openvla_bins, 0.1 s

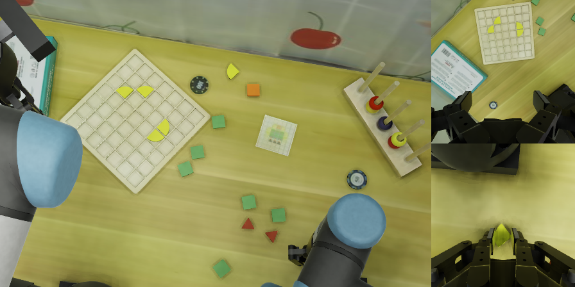R 190 224 953, -1 42 91, -100 -5 1, 23. L -271 -63 715, 2 23 97, 64 74 -19, 85. Camera 1012, 0 -23 -97

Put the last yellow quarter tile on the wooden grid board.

128 128 128 128 128 128 39 128 128 128 128 128 128 255
